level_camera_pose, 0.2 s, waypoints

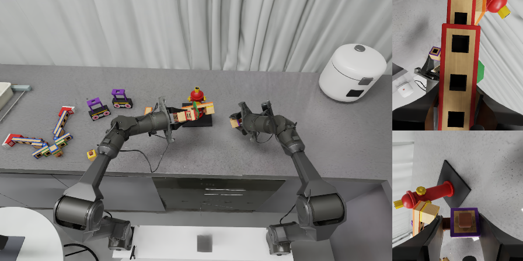R 162 722 525, -48 66 58, 38 75 -54, 42. L -38 637 484, 85 28 44, -18 -63 76, 31. Camera 870, 0 83 55, 100 0 0
R540681381452566558538575446042 L491659371585528544482437576031

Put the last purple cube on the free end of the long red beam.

R533671371434552554507576435000 L494665371586533539491435576000
